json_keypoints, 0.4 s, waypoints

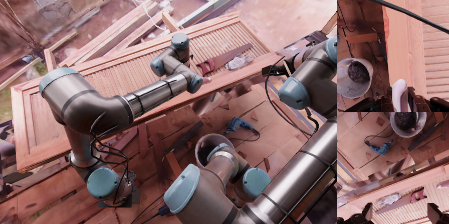R 373 -374 912, 49 -3 -87, 3 100 -1, 88. L 519 -35 650, 1 -10 -99, 94 34 -3, 28. Camera -109 33 1491, 48 2 -88, 0 -100 -2
{"right": {"points": [314.1, -370.1, 1016.4, 371.3, -427.4, 912.8, 375.0, -319.9, 911.2]}, "left": {"points": [517.4, -22.6, 768.9, 541.1, -26.8, 648.9, 496.0, -42.8, 650.1]}}

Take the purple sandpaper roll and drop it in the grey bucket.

{"left": {"points": [461.1, -143.3, 809.3, 468.9, -160.8, 690.4, 449.0, -158.6, 690.5]}}
